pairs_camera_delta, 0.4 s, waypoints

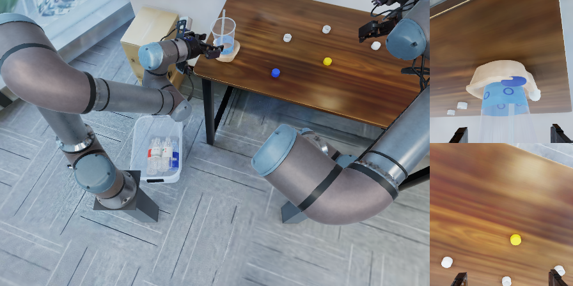R 498 -325 806, 2 -4 100, -100 -1 2, 88. L -3 -387 992, 66 -41 64, -71 -61 34, 88. Camera 834, -1 -42 -91

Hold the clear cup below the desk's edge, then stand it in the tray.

L: position x=+39 y=-25 z=+39 rotation rx=+0.1 ry=+0.0 rz=-0.1
